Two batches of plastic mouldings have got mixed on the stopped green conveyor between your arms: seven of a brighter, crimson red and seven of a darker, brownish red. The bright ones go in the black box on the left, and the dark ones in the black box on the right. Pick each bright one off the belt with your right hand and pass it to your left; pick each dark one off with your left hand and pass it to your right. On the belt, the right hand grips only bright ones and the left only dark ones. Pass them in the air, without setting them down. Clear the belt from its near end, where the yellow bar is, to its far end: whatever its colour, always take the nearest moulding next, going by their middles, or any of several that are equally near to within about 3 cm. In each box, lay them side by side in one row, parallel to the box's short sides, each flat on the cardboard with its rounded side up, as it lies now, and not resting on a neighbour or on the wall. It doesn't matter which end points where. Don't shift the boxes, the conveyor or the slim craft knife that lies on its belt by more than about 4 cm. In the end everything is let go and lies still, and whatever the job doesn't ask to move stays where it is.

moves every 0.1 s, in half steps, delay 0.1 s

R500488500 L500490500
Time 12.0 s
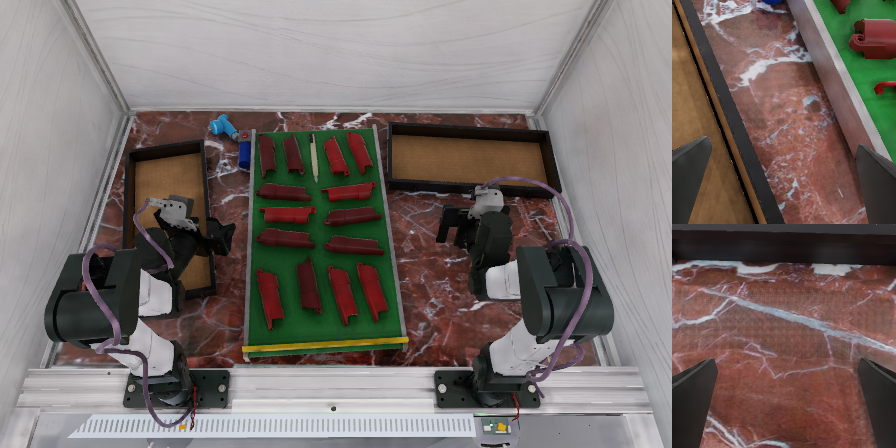C559 R575727392498535594600502501090 L432720383529519594595482474089

R500476500 L500482500
R500434500 L500450500
R501392506 L500418503
R485360497504498501470 L505402506498498503500
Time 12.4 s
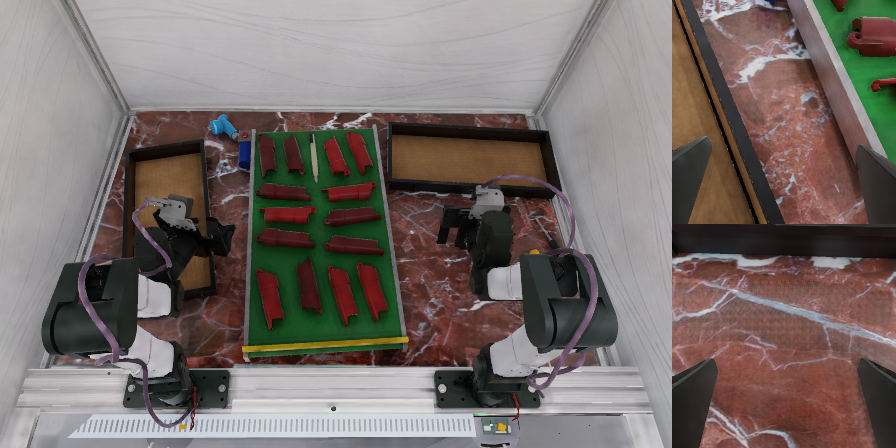C559 R575724391499537593600502501090 L432718382529520594595482474089

R470356481500496500470 L511404508489494505500
R434410438487492498478 L528442503468486507485
R405458406477490498500 L534474497450478511485
R391500384472490497500 L539498494435468515489
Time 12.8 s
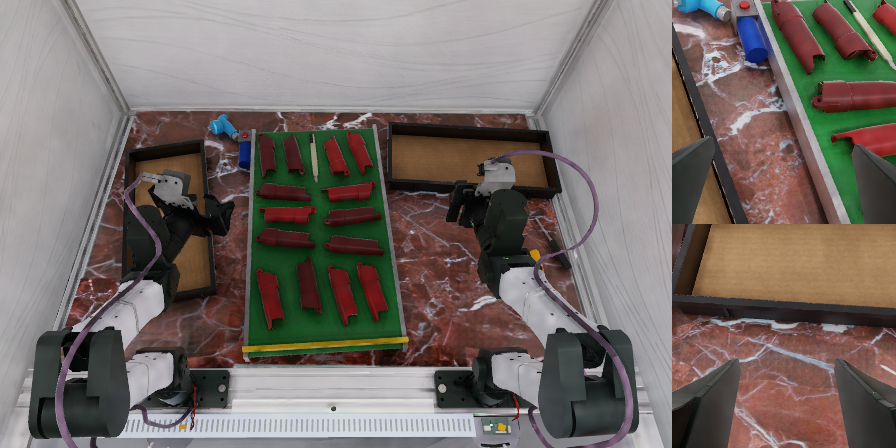C559 R568699389494528596600502506060 L437698384530518594595485473080

R395512379474494496500 L536506491428460517500
R406510385479498495500 L528510488423450518500
R409506390484502495500 L525518486418446517500
R415502396486506495500 L520522482417442516500
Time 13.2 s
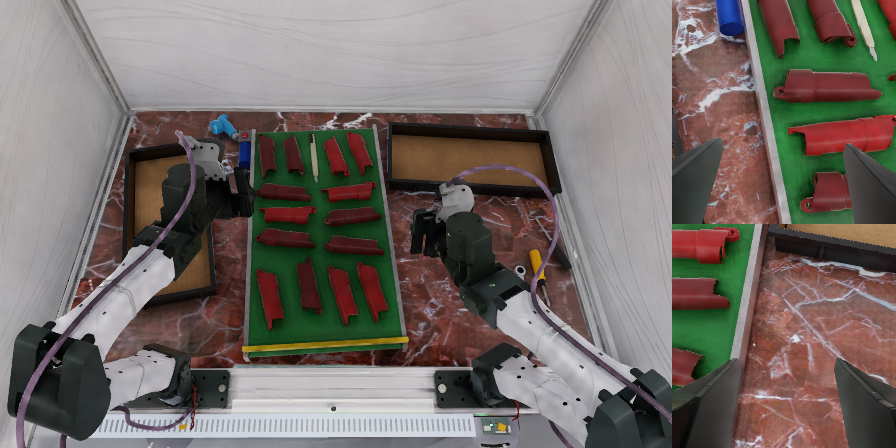C559 R545700369480538590598501521060 L450693386519545587598485486074

R415498399491510496500 L518520476418442515500
R417498403494512495500 L518516471420442511500
R416500407497512498500 L520514465423444508500
R418512411496512495500 L522512459423446504500
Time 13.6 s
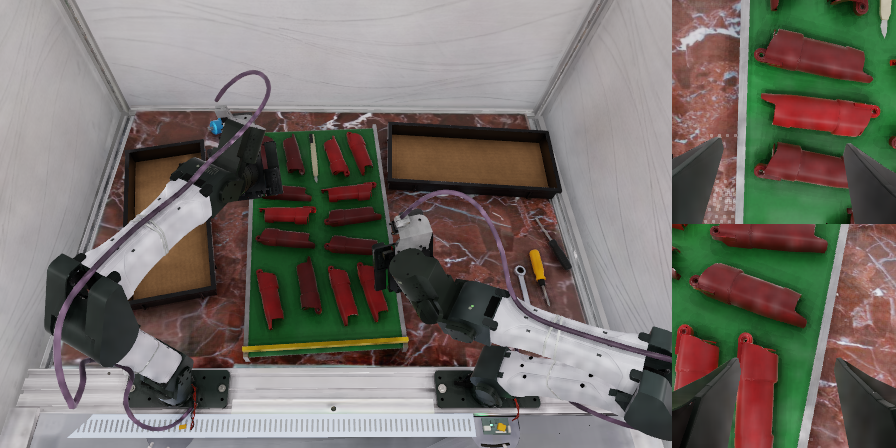C559 R525700350472544585595501531060 L460692389501574567599488512074

R418514411498512499500 L523510455423446501500
R433522429500512500500 L518510451430452498500
R447528447504512505500 L519508447436458496500
R479530478506514505500 L508508441448470497500
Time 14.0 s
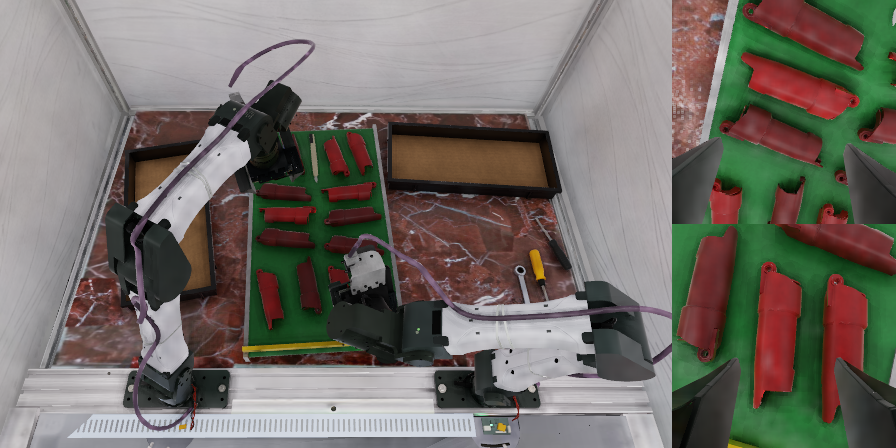C559 R509707334471550581594498535060 L467693390490591541593493537074

R497526498506514505500 L504500446460478498500
R505506506508512506500 L497498453471486499500
R506498509509510504500 L494494464481490499500
R509498509509508501500 L493496473487494501500
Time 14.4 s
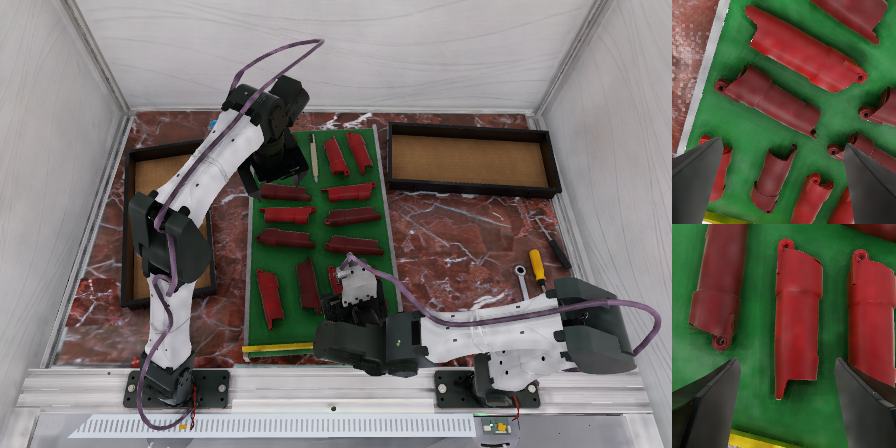C559 R507711332473551582595500531060 L469694386489596524588498547074

R509498509508506499500 L492496480492496501500
R510498507508504499500 L495494484493498503500
R510498507508504499500 L493494485493498503500
R510498507507504497500 L493494485493500503500
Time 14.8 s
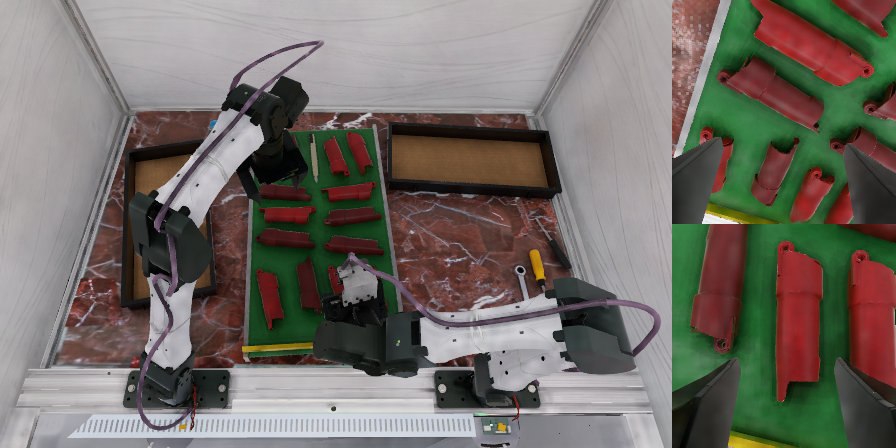C559 R507711332473550582595501530060 L469694385489597522587499548074

R510498507507504497500 L494494488
R510496507507504497500 L495496489
R510496507507504497500 L495496489
R510496507507504497500 L495496489
R510496507507504497500 L495496489
R510496507508504496500 L495496489
R510498507507504497500 L495496489
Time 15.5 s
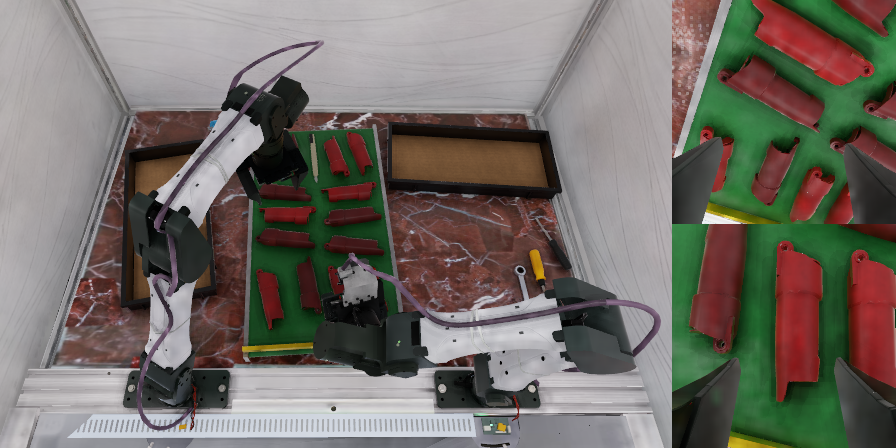C559 R507711332473550583595501530060 L469694385489597522587499549074

R508498506507504497500 L494496491
R508500503 L494496491
R506500502 L496498492
R506502502 L497500493
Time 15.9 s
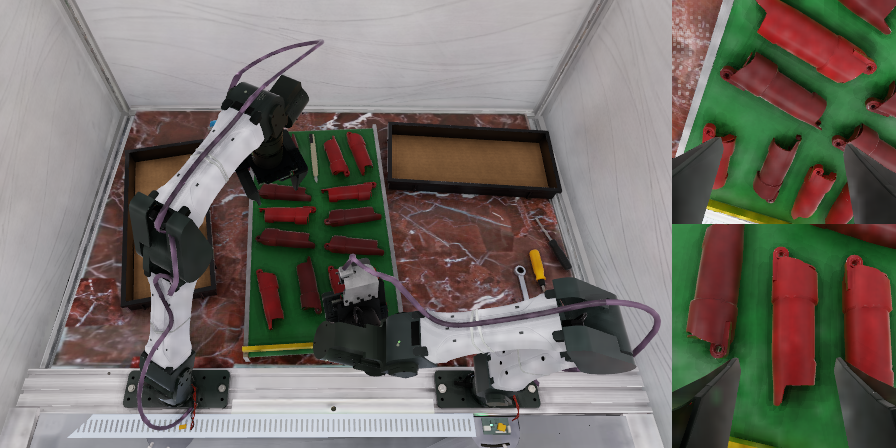C559 R507710333474548584596501529060 L469693385489597521587500549074

R504502501 L499500494
R504502501 L498500496
R504502501 L498500496
R504502501 L498500496
R504502501 L498500496
R504502501 L498500496
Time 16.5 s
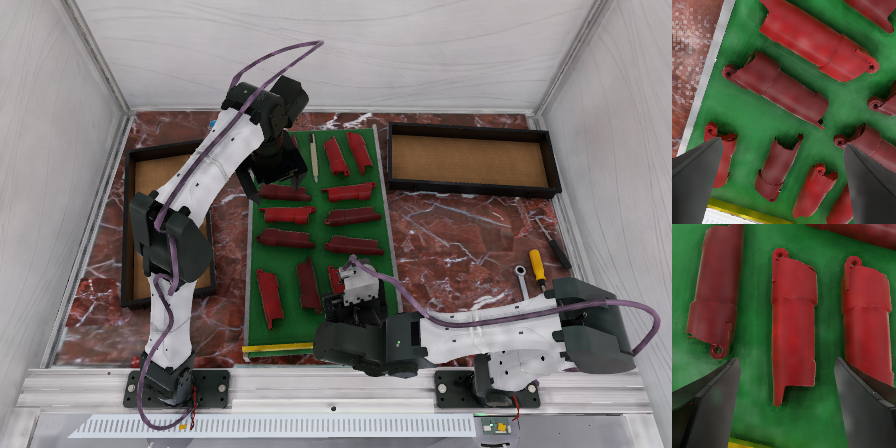C559 R507710333475548584596500529060 L469693384489597521587500549074

R504502501 L498500496
R504502501 L498500496
R504502501
R504502501
